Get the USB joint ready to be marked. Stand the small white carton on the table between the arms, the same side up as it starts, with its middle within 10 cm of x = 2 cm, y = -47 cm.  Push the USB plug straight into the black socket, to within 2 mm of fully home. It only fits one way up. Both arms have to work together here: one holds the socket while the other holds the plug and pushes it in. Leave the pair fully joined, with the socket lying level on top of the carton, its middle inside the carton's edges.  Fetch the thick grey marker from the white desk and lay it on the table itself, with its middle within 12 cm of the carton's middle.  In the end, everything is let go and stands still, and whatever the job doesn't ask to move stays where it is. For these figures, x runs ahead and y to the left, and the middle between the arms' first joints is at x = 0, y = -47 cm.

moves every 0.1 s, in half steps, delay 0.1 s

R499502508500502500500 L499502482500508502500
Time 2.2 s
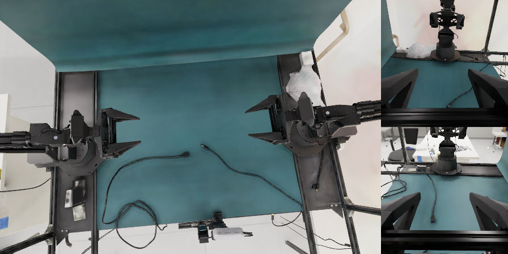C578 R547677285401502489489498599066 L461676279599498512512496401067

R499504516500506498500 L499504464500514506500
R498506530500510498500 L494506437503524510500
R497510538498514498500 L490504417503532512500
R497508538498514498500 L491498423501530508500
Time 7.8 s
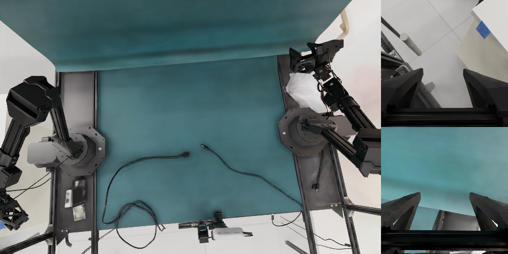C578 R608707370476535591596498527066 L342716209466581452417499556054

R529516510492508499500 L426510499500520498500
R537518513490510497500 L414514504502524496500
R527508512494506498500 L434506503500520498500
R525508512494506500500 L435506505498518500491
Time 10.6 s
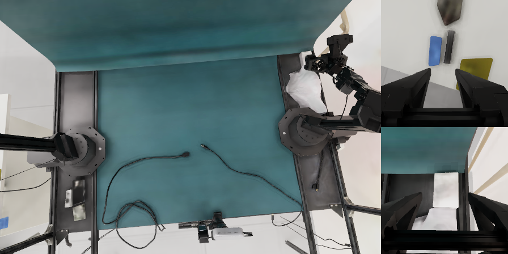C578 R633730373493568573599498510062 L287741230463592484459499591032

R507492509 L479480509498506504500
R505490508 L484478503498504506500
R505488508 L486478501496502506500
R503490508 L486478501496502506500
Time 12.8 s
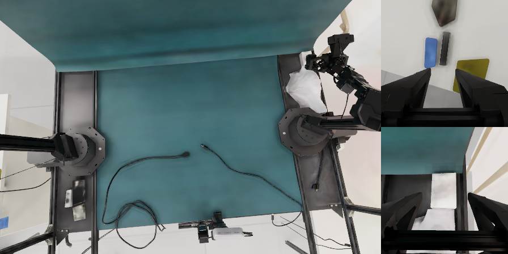C578 R634730373494568573600499510062 L286741231464592485460500592032

R502494504 L486476501498502506500
R502492506 L486476501496502506500
R502492504 L486478499496502506500
R502492504 L486476501498504506500
R502492504 L486476503498504506500
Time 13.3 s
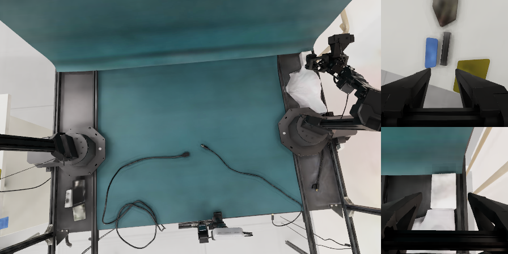C578 R634730373494567574600499510062 L286741231464592485460500592032

R502494502 L486476501498502506500
R502494502 L486478501498502506500
R502494502 L486478501498502506500
R499508510 L478492498498506506500
R497520516 L470504494497508508500
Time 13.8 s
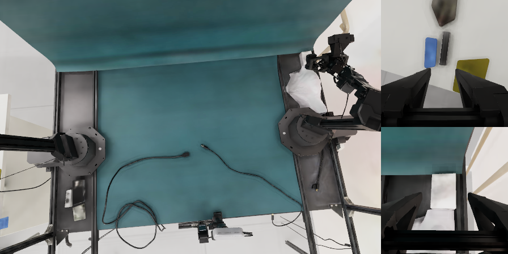C578 R634730374494567574600498510062 L286742231464592485461500592032

R492542524 L461528491496512506500
R488556529 L453538485495514508500
R486546525 L459530485497512508500
R491540519502504504500 L465524485497508508495
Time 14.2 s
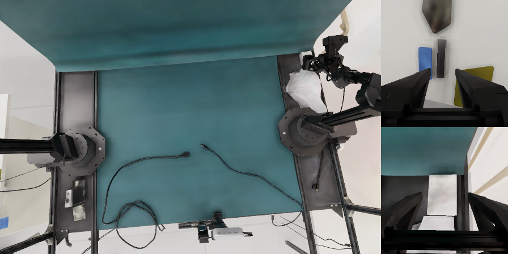C578 R633739377494568573599498510062 L281752231463592488469500595032

R491540515 L469524484497506508495
R491532511 L475518488498504506500
R491524507 L481508491497500508500
R494510506 L485494491498500506500
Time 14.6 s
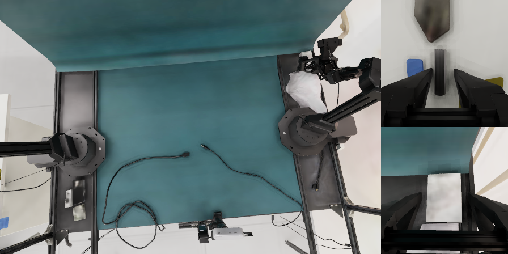C578 R633745379495567574600499508062 L278758229461591489471500596028

R494502504 L490494493
R492500501500498500472 L496496496498502502480
R492500501500498500472 L498496498498500502480
R492500499500498500484 L498494504500502502490
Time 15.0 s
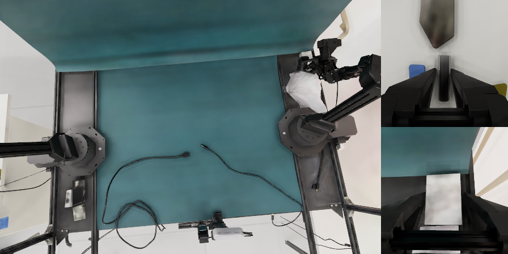C578 R633746379495567574600499508043 L278758227460591487470500595014

R492500499500498500492 L497494508500504500494
R492500499500498500492 L497496508500502500494
R492500499500498500492 L497496508500502500494
R492488499 L501480508
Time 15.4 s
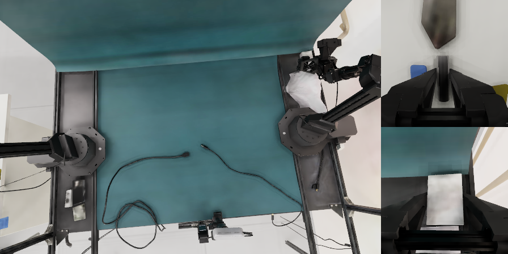C578 R633746380495567574600499508042 L278758227460591488470500595014

R492476497 L505466510
R492440497508498501490 L520438503500500502490
R494408498516498501490 L532410496498496504490
R494402494522496500490 L544404479495490508490
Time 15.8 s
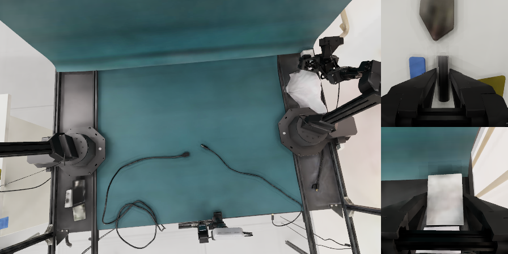C578 R632737380494564576600500508042 L281753229462592489470499595014

R497414486522496500490 L555418466495486508490
R495420486522498500490 L561430458495482508490
R493446487516498499490 L542446469495488508490
R476464494512494501490 L544448473495488508490
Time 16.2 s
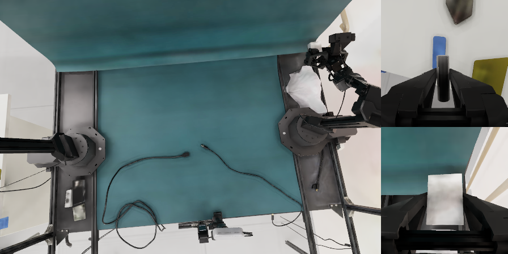C578 R632723378494554584600498509042 L291744223462591484461500592014

R460474497508490503490 L554446476496486506490
R448474498508486503490 L564440468495482508490
R452482499506486500490 L550450473495486508490
R446492498504484500490 L550450477495486508490
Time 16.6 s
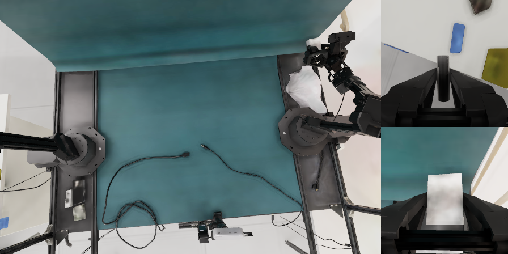C578 R626719379489550586599498514042 L301739219462590480453500588014

R436496497504482502490 L557448482496484506490
R424498499504480502490 L568444479496482506490
R438498498502484502490 L553454482496486506490
R438500496502484502490 L553456486496486506490
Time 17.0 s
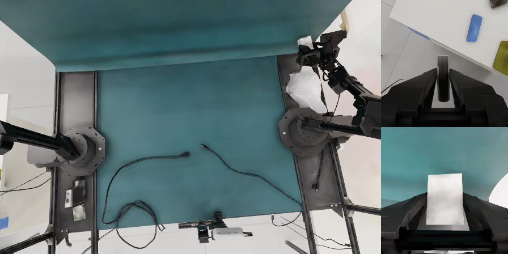C578 R616718379480548585597498524042 L311733216463590476445500583014

R436500493502482502490 L561452488496484506490
R424500491502478502490 L571448487496482506490
R443504490500484502490 L555458490496486504490
R441504486500484502490 L555458494496484504490
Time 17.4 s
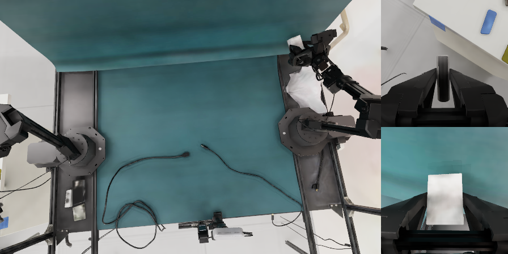C578 R606718379471547584594498534042 L322727215464589471437499578014

R437504483500484502490 L562456500496484504490
R425504481500480502490 L572448497494480504490
R443504484500484502490 L556460498496486504490
R445506480500484502490 L556462502496484504490
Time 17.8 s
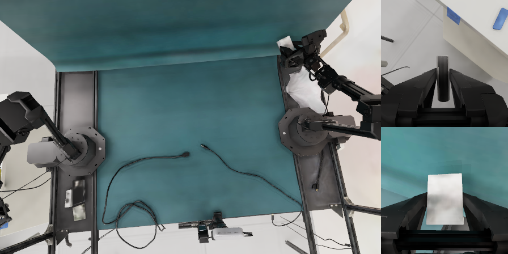C578 R595717377463546581590498543042 L332720215466588467429500571014

R439504478500482500490 L562458506496482504490
R428502473502478502490 L572454509496480502490
R444504476500484502490 L554464506496486502490
R448504474500486502490 L555464510496484502490
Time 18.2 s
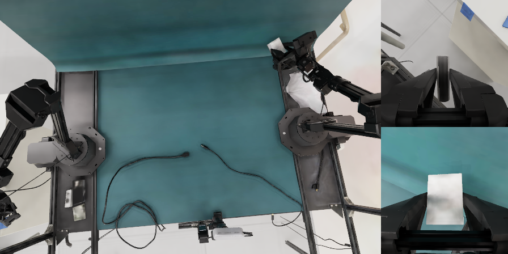C578 R586717375455545577586498551042 L342714216469587462422499563014

R442504470500484502490 L561460514496482502490
R432504465500480502490 L569454517496478502490
R448506470500484502490 L553466514496484502490
R448506466500482502490 L553468516496482502490
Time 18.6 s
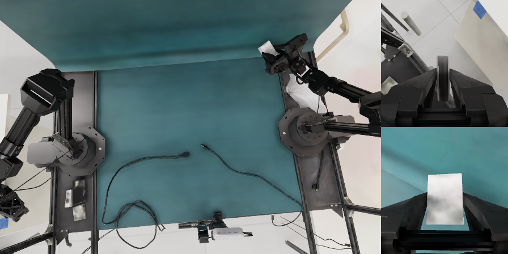C578 R576717371447543573581498559042 L352707219472586457416499554014

R441504462500480502490 L559462518496478502490
R431502455500478502490 L567458521498476500490
R427506451498476500490 L568466505498472500490
R425510449498476500490 L565472489496468500490
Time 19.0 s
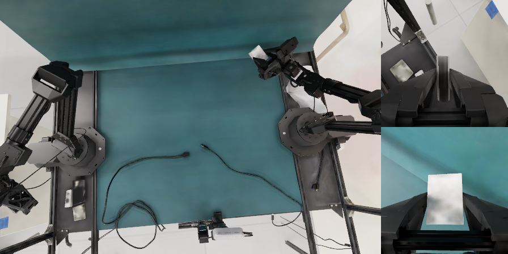C578 R566717364439543566573499568042 L363703222478586454409499541014

R435508457498478500490 L556472480494470502490
R433508459498478500490 L556474478494470502490
R429508459498478498490 L560474476494468502490
R431508461498480498490 L556476478496470500490
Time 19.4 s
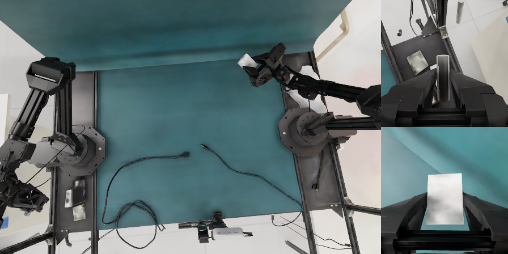C578 R555720357432545557564499577042 L373701219488585449403499522014

R429508455498478498490 L557476482496470500490
R431510453498478498490 L559474482496470500490
R437510453498478498490 L559478484496470500490
R437510449498478498490 L561478488496470500490
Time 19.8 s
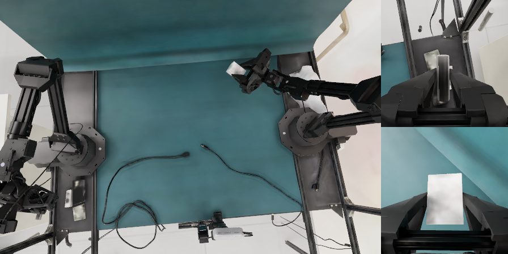C578 R544722349426548547554499584042 L384698217497585447400499504014

R436510443498478498490 L563478492496468500490
R440508446500480498490 L561478494496470500490
R440508442500480498490 L562476498496470498490
R442508440498478498490 L566476501496468498490
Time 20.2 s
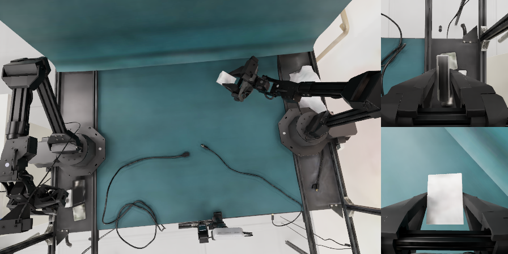C578 R534725341422550538544499590042 L394697217508584447401499485014

R446508442498480498490 L560478502496470498490
R448506438500480498490 L564484505496470498490
R449508430500478498490 L568488507496468498490
R453508432498480498490 L564490505496470498490
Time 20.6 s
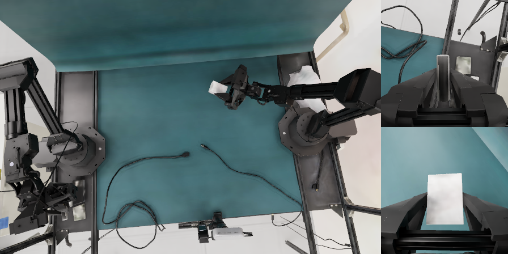C578 R526728330420553528533499595042 L405696218518584449406500466014

R456506437498482500490 L560496504498474498490
R464504445500484500490 L554498502498478498490
R469502450500484498490 L550500502498478500490
R473498456502486500490 L542500501498482498490
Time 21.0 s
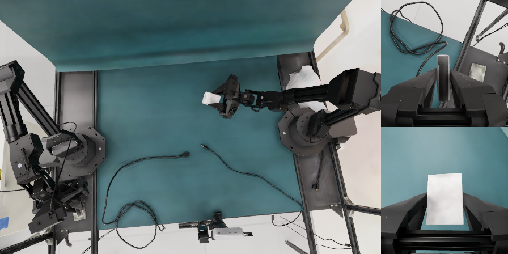C578 R520730321419555520524500597042 L414697220526584453413499451014

R479498462502490500490 L532498500498486498490
R484496473500492502490 L522498500498492498490
R486494477500494502490 L518498501498494498490
R487494479500494502490 L518498501498494498490
